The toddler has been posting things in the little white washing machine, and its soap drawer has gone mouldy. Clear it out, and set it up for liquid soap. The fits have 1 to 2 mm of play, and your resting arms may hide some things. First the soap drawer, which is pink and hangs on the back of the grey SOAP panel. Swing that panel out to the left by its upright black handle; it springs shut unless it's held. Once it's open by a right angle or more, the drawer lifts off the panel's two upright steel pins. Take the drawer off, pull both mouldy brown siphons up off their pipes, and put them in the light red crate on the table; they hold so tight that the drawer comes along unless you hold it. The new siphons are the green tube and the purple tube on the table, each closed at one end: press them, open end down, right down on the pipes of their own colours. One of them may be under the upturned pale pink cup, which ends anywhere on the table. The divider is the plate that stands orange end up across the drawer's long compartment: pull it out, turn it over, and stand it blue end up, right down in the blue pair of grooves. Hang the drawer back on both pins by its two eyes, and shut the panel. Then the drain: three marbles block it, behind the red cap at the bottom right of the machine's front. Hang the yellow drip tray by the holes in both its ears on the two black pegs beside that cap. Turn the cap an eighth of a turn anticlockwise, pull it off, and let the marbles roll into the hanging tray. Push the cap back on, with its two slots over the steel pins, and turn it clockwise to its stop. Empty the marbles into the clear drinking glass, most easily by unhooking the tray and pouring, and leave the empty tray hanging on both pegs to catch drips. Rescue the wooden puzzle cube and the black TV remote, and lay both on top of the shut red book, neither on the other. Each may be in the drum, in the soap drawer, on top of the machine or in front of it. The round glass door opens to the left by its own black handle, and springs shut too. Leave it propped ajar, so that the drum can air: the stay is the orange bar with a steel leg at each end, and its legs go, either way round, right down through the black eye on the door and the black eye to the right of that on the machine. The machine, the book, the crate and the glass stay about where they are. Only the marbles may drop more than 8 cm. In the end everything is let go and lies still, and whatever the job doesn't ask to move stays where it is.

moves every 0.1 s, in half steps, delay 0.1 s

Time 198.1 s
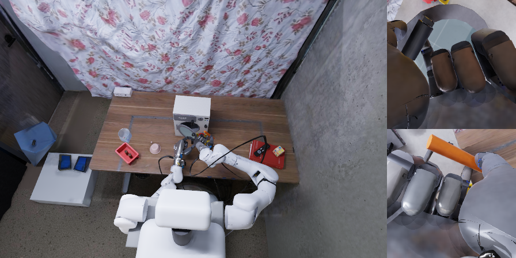C559 R539793417540500592574442467010e605752333 L514811416579534550446500584013e437791286

R472480508511458447500e490424555
R479478507511458443500
R479478507509460443500
R474478507510460445500
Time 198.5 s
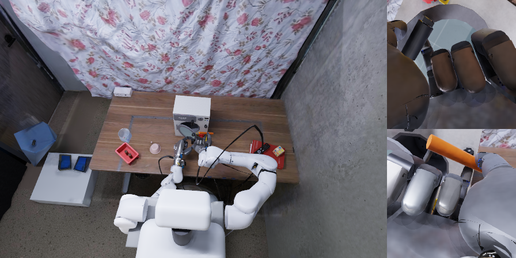C559 R534790418509484598555418482010e602739343 L514811416579534550446500584013e437791286

R481472512513458443500
R483476511512458442500
R485482515509468452500e445380538
R487484523507474462500
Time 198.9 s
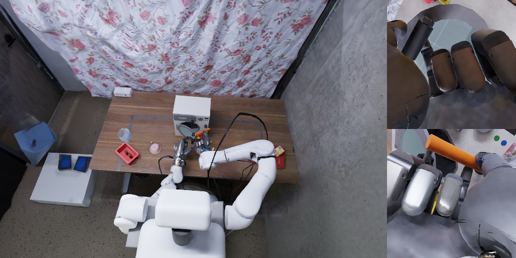C559 R529787420478480596529405487010e596719353 L514811416579534550446500584013e437791286

R487486540506486477500
R489494548503496489500
R492498531e466466509
R499498512e479474504
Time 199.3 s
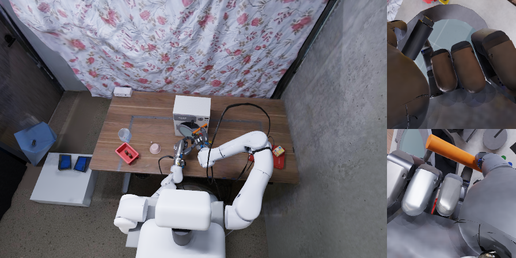C559 R525785426464483592514402487010e586704357 L514811416579534550446500584013e437791286

R501496506
R500496504
hold
hold
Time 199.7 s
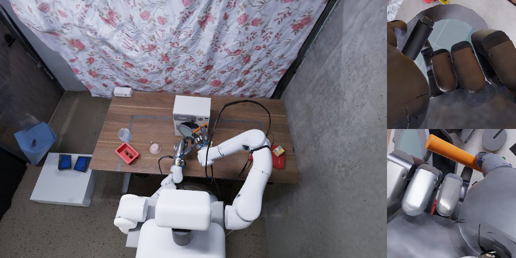C559 R525785427464482592514402487010e583702358 L514811416579534550446500584013e437791286

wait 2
R501502502502502499500 L501500502
R500506504 L505500504
R497510504502504499500e472498508 L505500506
R499510503502506499500e466494509 L505500506500498500500
R498502505 L502500504
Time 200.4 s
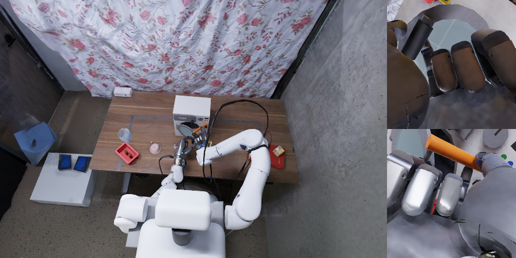C559 R525786428466482592513402485010e581702358 L514811417579534551446500584013e437791287

R500500504
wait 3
R500504500
R499508503
R498510501e479486502
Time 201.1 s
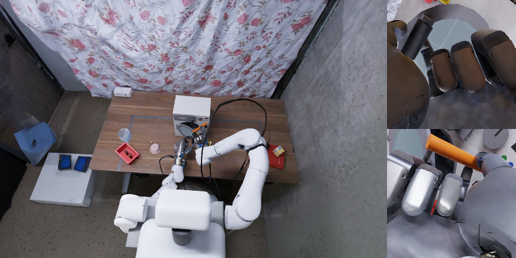C559 R525786429467481592512402484010e579702359 L515811417579534551446500584013e438791287

R500512500e472480503
R502504504
R502504504
R500504500
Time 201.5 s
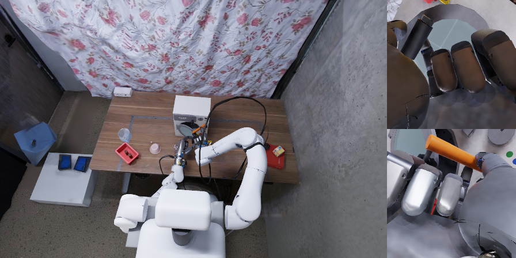C559 R525788429467481592512402484010e575700359 L515811417579534551446500584013e438791287

Re489492501
Re489492501
hold
hold
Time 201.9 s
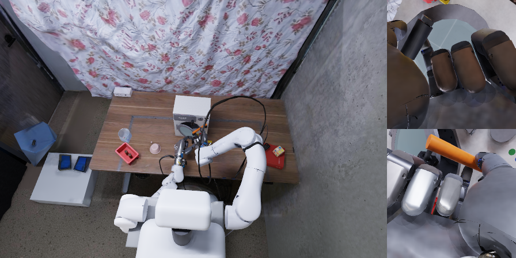C559 R525789428467481592512402485010e574699360 L515811417579534551446500584013e438791287

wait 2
R501504502
R501510502
R500514500
R500518500e481498503
R501522502e477498503
